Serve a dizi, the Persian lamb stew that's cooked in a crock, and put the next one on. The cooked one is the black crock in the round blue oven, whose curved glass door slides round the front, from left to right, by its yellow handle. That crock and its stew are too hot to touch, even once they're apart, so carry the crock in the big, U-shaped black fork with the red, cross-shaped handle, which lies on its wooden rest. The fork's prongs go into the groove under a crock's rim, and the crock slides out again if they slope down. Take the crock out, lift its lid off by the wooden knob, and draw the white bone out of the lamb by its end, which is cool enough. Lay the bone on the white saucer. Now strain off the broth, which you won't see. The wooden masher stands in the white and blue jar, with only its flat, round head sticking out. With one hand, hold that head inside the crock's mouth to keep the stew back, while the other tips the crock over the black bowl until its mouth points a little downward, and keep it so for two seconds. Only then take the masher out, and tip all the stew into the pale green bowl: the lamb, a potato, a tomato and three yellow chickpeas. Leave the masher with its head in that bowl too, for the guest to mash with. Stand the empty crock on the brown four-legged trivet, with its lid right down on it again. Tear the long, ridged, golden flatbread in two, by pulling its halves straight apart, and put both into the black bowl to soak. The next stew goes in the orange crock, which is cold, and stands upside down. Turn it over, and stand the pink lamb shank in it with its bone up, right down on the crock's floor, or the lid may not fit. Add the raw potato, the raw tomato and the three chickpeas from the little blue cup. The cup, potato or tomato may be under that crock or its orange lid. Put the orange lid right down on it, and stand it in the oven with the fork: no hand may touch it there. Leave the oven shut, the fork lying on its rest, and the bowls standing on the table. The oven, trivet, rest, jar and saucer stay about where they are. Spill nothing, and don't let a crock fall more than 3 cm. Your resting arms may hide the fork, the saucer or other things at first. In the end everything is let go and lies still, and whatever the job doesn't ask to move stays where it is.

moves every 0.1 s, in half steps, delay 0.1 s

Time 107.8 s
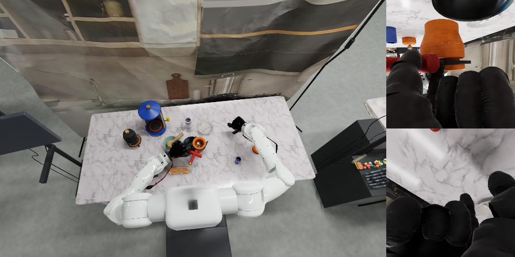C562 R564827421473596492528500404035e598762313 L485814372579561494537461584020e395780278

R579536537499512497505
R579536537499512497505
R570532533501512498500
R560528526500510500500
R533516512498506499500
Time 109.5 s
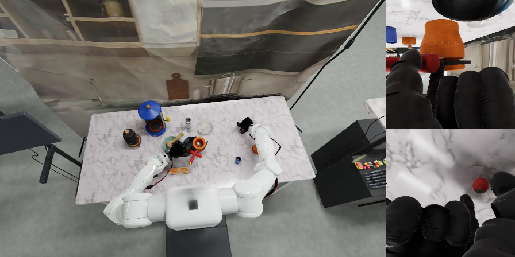C562 R580844429475597495518500402039e587765325 L485814372579561494537461584020e395780278

R500508500
hold
hold
hold
hold
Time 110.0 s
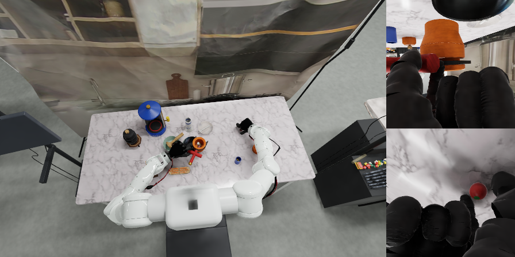C562 R580846429475597495518500402039e585765326 L485814372579561494537461584020e395780278

R498498499500500500460
R497498501500500500460
R498500499500500500489
R499502497500500500490
R501502498500502500490
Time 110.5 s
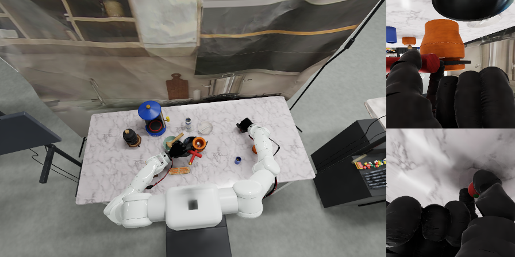C562 R579846429475597495519500402014e586765325 L485814372579561494537461584020e395780278

hold
R504476498
R502454497
R482428490502496501490
R461418479501492503490
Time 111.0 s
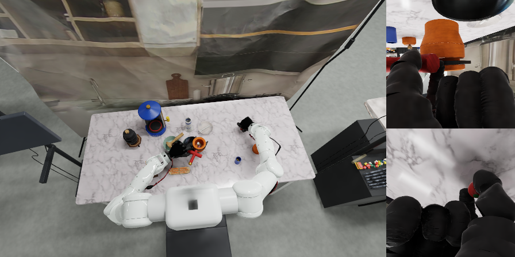C562 R579838428475597495518499402014e591764320 L485814372579561494537461584020e395780278

R431428463501486503490
R409444448501484503490
R396454439499482504490
R399454439499482504490
R402452441499482502490
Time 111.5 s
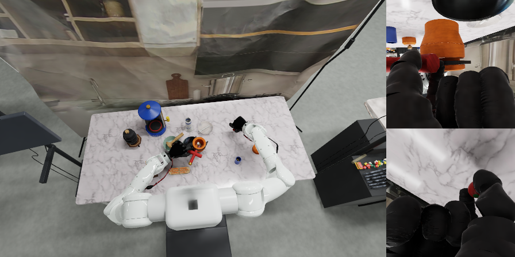C562 R558823416473596491530500405014e600762310 L485814372579561494537461584020e395780278

R402452441499482502490
R402450441499482504490
R402452441499482504490
R404452442499482504490
R402452441498484503490
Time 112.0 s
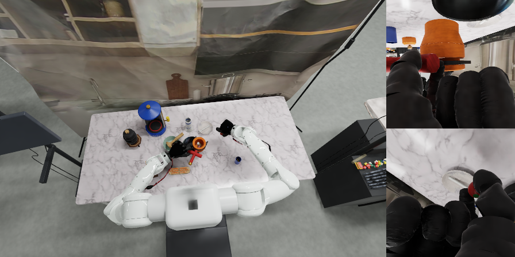C562 R533811402472595486545500410014e603761307 L485814372579561494537461584020e395780278

R402452441499484502490
R398452440499482504490
R402458445499482504490
R404466449501484503490
R423494472501490503490
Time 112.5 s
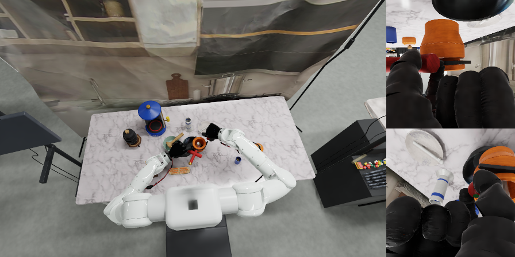C562 R509801388472594481556500417014e600764309 L485814372579561494537461584020e395780278

R444520491
R476522500
R493506500
R502498501
hold
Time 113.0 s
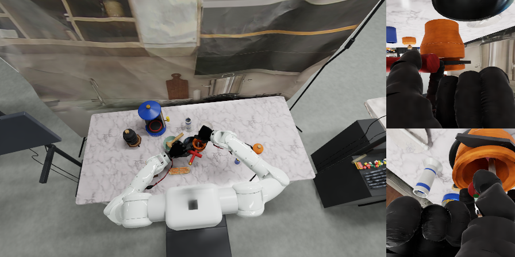C562 R502803387472594481558501419014e595768311 L485814372579561494537461584020e395780278

hold
R502508501
R504516501
R507522500
R506522499
R507516500498500499524
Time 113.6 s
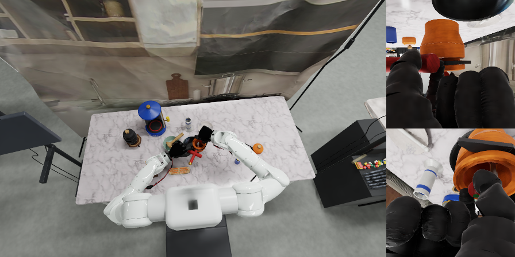C562 R503806388472594481558501418014e595768311 L485814372579561494537461584020e395780278

R506508499498500499524
R503504499498500499516
hold
R501476498
R501448498
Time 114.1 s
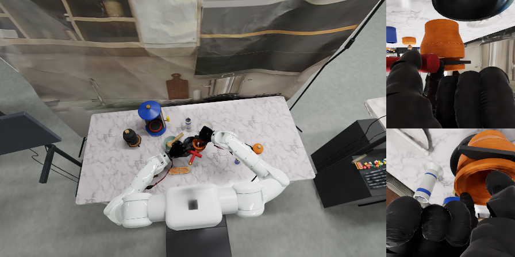C562 R503806387472594479558499418032e598766308 L485814372579561494537461584020e395780278

R547458488501514513505
R592486475498530525505
R619532460490536525507
R617546456492536526505
R618562454490536525507
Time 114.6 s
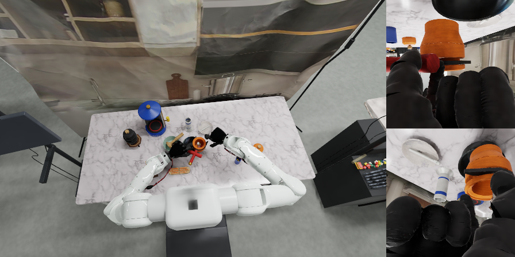C562 R523803382449585487536508407039e610754295 L485814372579561494537461584020e395780278

R619570453490534525505
R615574455490532522506
R611574457488532521505
R605572460490530522506
R599572461491528520505
